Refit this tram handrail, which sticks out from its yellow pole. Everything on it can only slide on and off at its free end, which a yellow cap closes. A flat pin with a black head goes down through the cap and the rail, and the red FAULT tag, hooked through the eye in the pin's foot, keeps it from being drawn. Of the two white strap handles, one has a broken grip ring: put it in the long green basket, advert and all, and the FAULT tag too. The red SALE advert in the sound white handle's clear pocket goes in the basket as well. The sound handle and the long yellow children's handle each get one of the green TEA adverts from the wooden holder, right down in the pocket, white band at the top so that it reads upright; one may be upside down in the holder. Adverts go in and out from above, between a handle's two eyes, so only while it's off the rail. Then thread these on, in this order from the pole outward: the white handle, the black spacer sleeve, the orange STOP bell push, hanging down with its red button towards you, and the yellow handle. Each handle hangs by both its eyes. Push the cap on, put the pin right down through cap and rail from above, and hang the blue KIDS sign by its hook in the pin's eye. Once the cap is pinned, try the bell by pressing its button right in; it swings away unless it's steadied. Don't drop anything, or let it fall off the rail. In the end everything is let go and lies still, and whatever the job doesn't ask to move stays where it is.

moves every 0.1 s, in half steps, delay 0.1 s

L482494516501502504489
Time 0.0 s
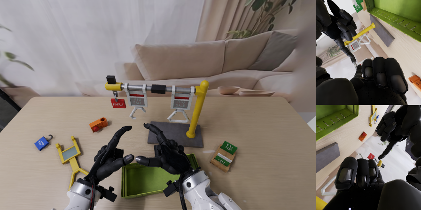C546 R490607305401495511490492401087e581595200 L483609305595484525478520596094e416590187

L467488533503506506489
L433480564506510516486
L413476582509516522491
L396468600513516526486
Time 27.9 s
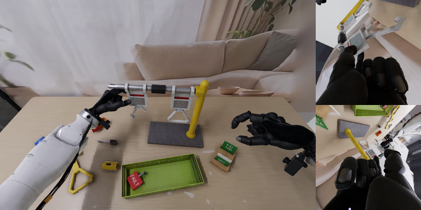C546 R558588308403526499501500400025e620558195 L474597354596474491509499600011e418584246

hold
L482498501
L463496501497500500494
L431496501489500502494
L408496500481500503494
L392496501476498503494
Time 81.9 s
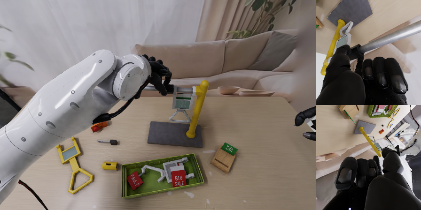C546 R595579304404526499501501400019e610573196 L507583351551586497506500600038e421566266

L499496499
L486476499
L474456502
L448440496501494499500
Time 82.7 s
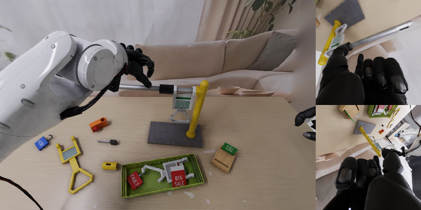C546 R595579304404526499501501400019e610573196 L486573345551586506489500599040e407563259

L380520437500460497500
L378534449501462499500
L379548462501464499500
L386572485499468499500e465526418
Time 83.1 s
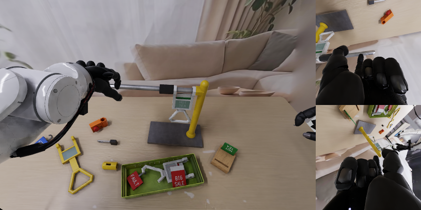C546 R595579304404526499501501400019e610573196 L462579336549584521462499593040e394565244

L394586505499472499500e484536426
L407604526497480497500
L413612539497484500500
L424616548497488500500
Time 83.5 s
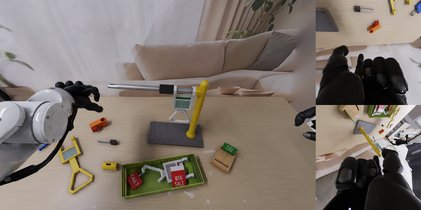C546 R595579304404526499501501400019e610573196 L443597341547584529449499586040e392571233

L432616554497490500500
L435616557497492500500e541544500
L435616557497492500500e545540511
L440606550499492499500
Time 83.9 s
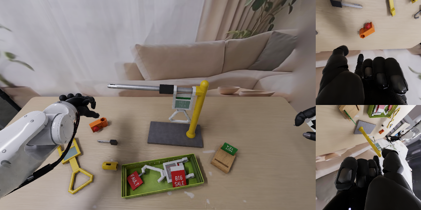C546 R595579304404526499501501400019e610573196 L431619352545584531445499583040e398577233

L446592544499492499500
L462564535500494500500
L472546526
L485522513
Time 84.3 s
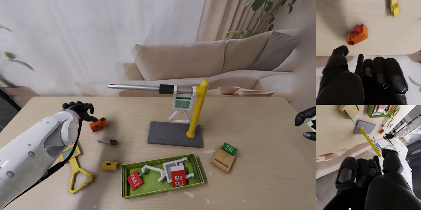C546 R595579304404526499501501400019e610573196 L423633359544584532442499581040e404581236

L494508505
hold
hold
hold
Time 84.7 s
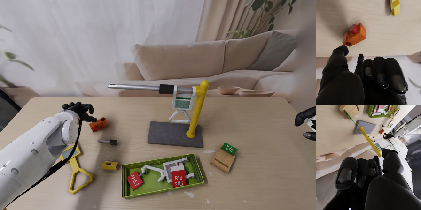C546 R595579304404526499501501400019e610573196 L422634360544584532441499581040e405581237

hold
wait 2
L503518500
L504536502
L506550500
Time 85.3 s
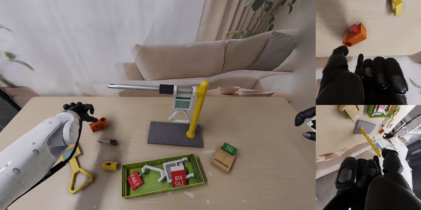C546 R595579304404526499501501400019e610573196 L423637360544583533442499581040e406582237

L507552502
L508544506
L508534506
L510526508
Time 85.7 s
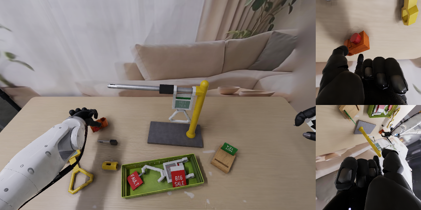C546 R595579304404526499501501400019e610573196 L424645361544584532442499581040e411584239

L512524508
L507514505499500501479
L501504501499500501479
L499500501499500501469
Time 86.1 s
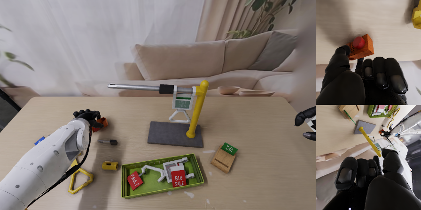C546 R595579304404526499501501400019e610573196 L426648362544584532442500581024e413585241

L500500500500500500480
L500500500500500500481
L500500500500500500481
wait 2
L500480500
L500458500
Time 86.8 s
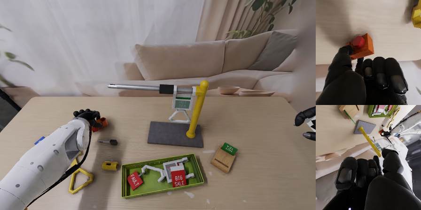C546 R595579304404526499501501400019e610573196 L426648362544584531442501582024e412584241

L503430500503502486490
L507414499505504473490
L512412495509510454490
L519416494513514440490
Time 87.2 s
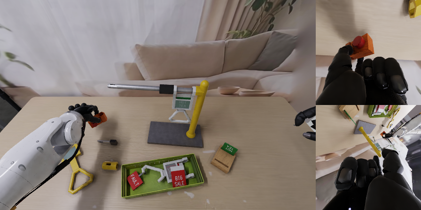C546 R595579304404526499501501400019e610573196 L430633362562573531447509584024e407583237

L512424492513514437490
L512424492513514437490
L512426492513514437490
L510430491510512437490
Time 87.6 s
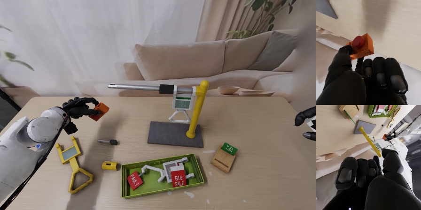C546 R595579304404526499501501400019e610573196 L434617360590534526465522591024e405583234

L513432491510514437490
L515430492510514437490
L516430496511514435490
L519426497511514435490
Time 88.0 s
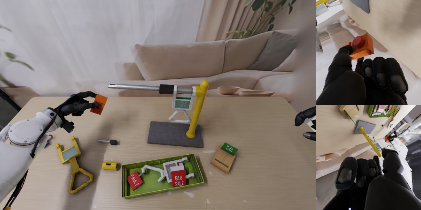C546 R595579304404526499501501400019e610573196 L439602357598487516488526596024e409585236

L516436496510512442490
L513442496509510448490
L510456499507508461490
L508468500504506472490
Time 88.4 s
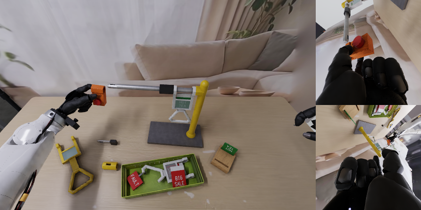C546 R595579304404526499501501400019e610573196 L442591356587452506505522597024e416586240

L501482501502502485490
L499492501
L497498500
L499496501
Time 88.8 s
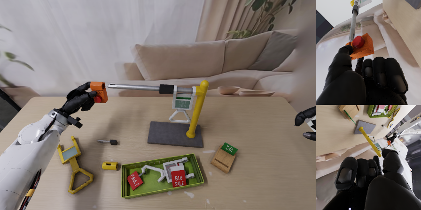C546 R595579304404526499501501400020e610573196 L443589356584446505508521598024e418587241

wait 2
L507496499501500501490
L514496498
L524498497
L533502497
L536504497
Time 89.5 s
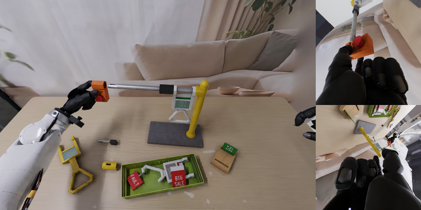C546 R595579304404526499501501400020e610573196 L446587356584447504507519598024e419588240

L534504496
L521504497
L511502498
hold
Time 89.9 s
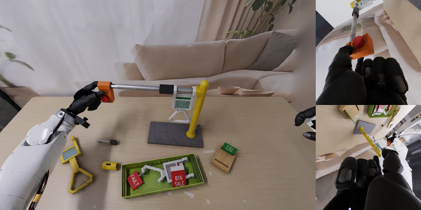C546 R595579304404526499501501400020e610573196 L450588355584447504508520598024e420589239

hold
hold
hold
hold
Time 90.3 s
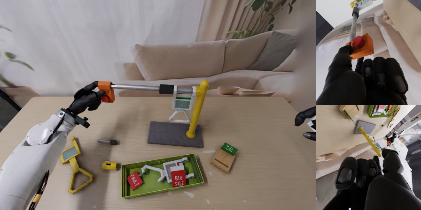C546 R595579304404526499501501400020e610573196 L451588355584447504508520598024e421589239

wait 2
L517502498
L536502497
L565502494506502500490
L582500492511502501490
L602498490517502498490
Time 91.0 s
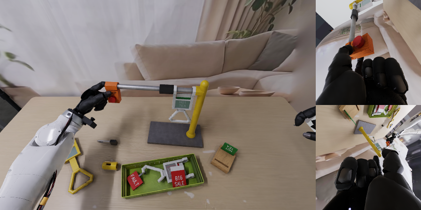C546 R595579304404526499501501400020e610573196 L461588355585447503507517598024e425591239

L609498489519502497490
L611500491516502496490
L604498492516502496490
L587498494514502498490
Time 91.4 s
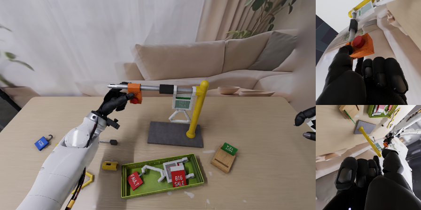C546 R595579304404526499501501400020e610573196 L483588353584446496508505600024e435592240

L571500495511500498490
L548498497507500499490
L538498495
L519498497
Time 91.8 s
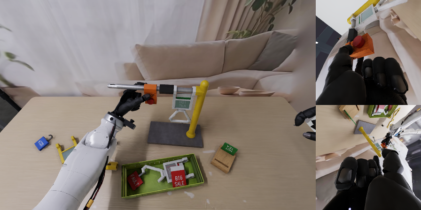C546 R595579304404526499501501400020e610573196 L494588352584446493508500600024e441592242

L507498499
hold
hold
L500500500500500500527
L497500500500500500527
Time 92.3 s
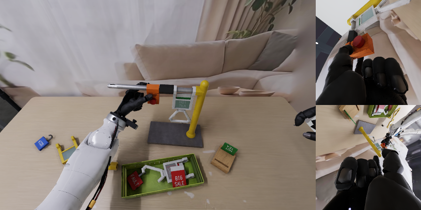C546 R595579304404526499501501400020e610573196 L495588352584446493508500600024e442592242

L497502500500500500517
L494502500
L477514502
L459526502
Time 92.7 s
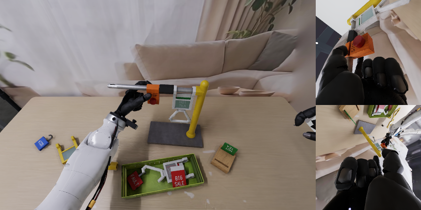C546 R595579304404526499501501400020e610573196 L493589352584446492509500600042e440591243

L444554486504502510500
L439574469508504520500
L449592447513506535500
L463598430517508542500
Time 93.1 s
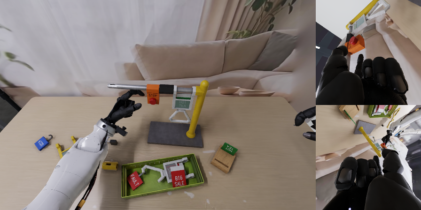C546 R595579304404526499501501400020e610573196 L483601346590459487512495599042e435591243

L502588431520510549495
L531578436522512556495
L567548449524514556500
L587534464524512556500
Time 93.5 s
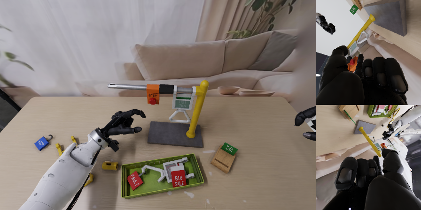C546 R595579304404526499501501400020e610573196 L488618334597499476524486596041e429592238

L609520471527514556494e487502485
L619512476527514556494e492498500
L631510475527516559495
L637502481527516559500
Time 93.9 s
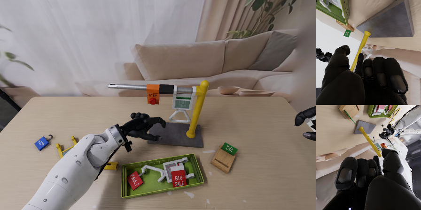C546 R595579304404526499501501400020e610573196 L510623330585544471539483590034e430593237

L639496484527514556500
L639496484526514555500
L641498482522514551496
L641496482521512546500
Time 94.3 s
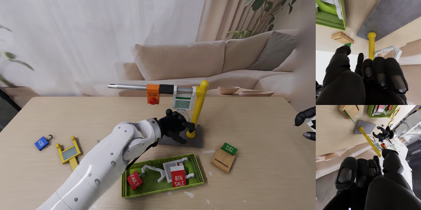C546 R595579304404526499501501400020e610573196 L537624327557578475554487583030e442591243

L638498485518510538500
L637500484514508530500
L619502488508504520500
L605500491505504512500
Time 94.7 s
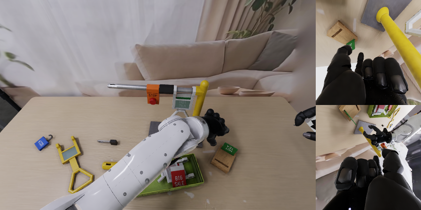C546 R595579304404526499501501400020e610573196 L564624323538591481561491579028e460584251

L572502496502502509500
L554502497503500506500
L525502501
L507502502e504488510
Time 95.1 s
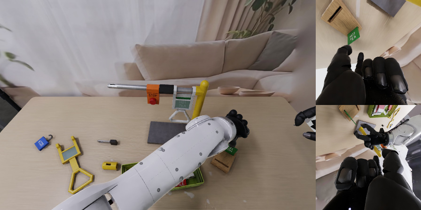C546 R595579304404526499501501400020e610573196 L576624322534592482562492578028e471578254

L497502503e495494510
L496504504
hold
hold
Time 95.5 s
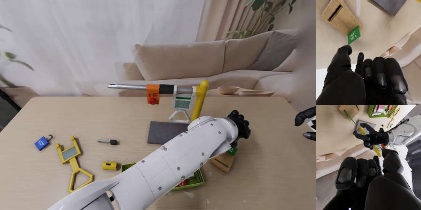C546 R595579304404526499501501400020e610573196 L575624322534593483562492578028e471577254

hold
hold
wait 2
L497524503
L496548504499502501500
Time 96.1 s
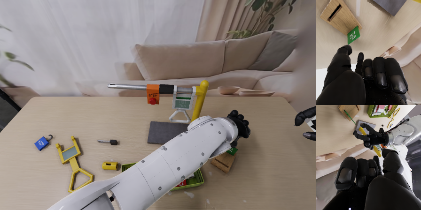C546 R595579304404526499501501400020e610573196 L575625323535592483562491578028e472576254

L496558501
L500550497
L507542493
L510538493
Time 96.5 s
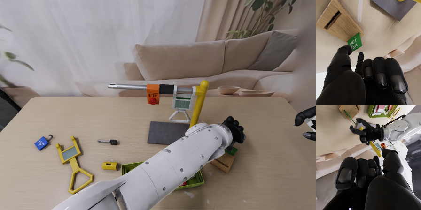C546 R595579304404526499501501400020e610573196 L575636323534592482562493578028e475575254

L507520496499500501474
L501506499499500501474
hold
Le495494510
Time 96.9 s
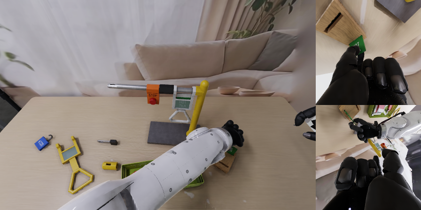C546 R595579304404526499501501400020e610573196 L576638322533593482562493578001e478573254

Le495494510
hold
hold
hold
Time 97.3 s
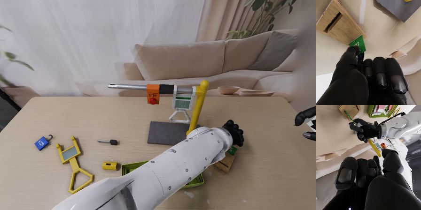C546 R595579304404526499501501400020e610573196 L576638323533593482562493578001e477573255

hold
hold
hold
hold
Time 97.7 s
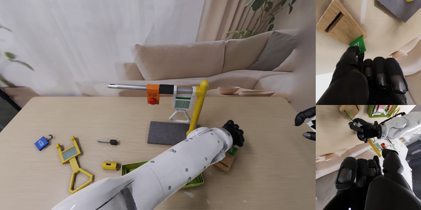C546 R595579304404526499501501400020e610573196 L576638322533592481562493578001e477573255

L500490500
L500478500
L501472499
L501470499
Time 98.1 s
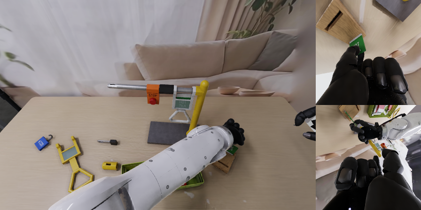C546 R595579304404526499501501400020e610573196 L576635322533593482562493578001e475573256

L501458499
L501446499
L496432498497500494500
L485424498495498488500e451508518
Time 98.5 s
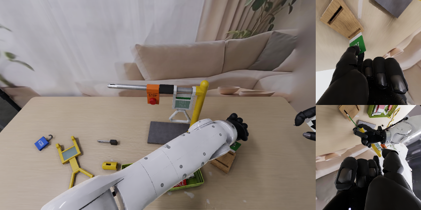C546 R595579304404526499501501400020e610573196 L576625323534592481562494578001e469576256

L452436495486494470500e412536502
L424452497482490457500
L400468497474486448500
L397466491471486442500
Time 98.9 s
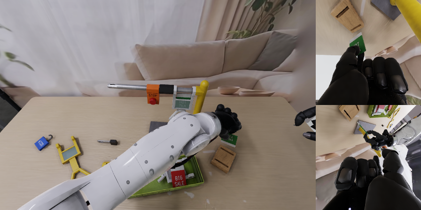C546 R595579304404526499501501400020e610574196 L563614322559576473554488583001e453583253

R483504502500502506500 L393466492471486442500
R463508504499502511500 L391468491471486442500
R426518508499504520500 L393468492471484442500
R402522511502506526500 L393470492471484442500
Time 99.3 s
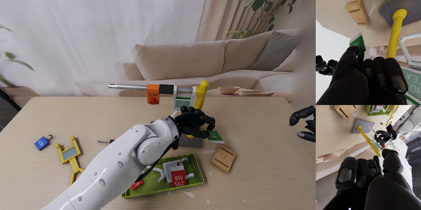C546 R589580306402519502498500400020e605578195 L542606320587539468540486591001e437593239

R381526512503506530500 L393470492471486442500
R375526514503506533500 L393470492471486442500
R369524514504506534500 L396470492473484444500
R369522514504508534500 L398472493474486445500
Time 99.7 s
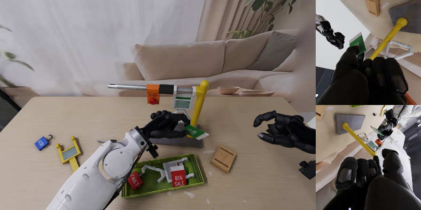C546 R565587309400498508492501400020e591588191 L522599319596493474525492596001e430596226

R372522514503508533500 L413476493477488454500
R375522514503506533500 L424480494481490461500
R393518514502506528500 L447484492487492471500
R409516510502504526500 L462490494491494481500
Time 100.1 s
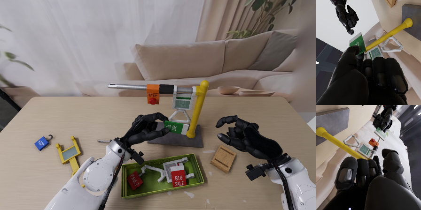C546 R542591312404477514486501401020e574596190 L507594318592463485517500599001e427598217

R436512507501504518500 L482492495496498490500
R452510506501502513500 L492496497
R477504505501502507500 L497498497
R491502502
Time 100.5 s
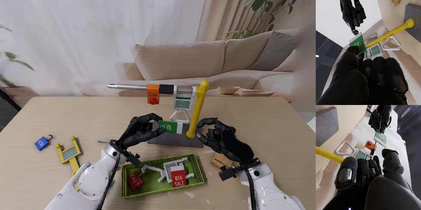C546 R532593313407468515484500401020e565598191 L505594318590459486516502599001e427598215

hold
hold
hold
hold
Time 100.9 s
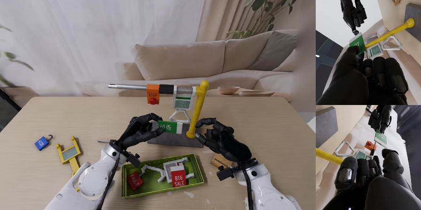C546 R532593313407468515484500401020e563598191 L504593318590459486516501599001e427598215

R480504502499502501500
R462508505499504501500
R447504508
R444500507500504503500
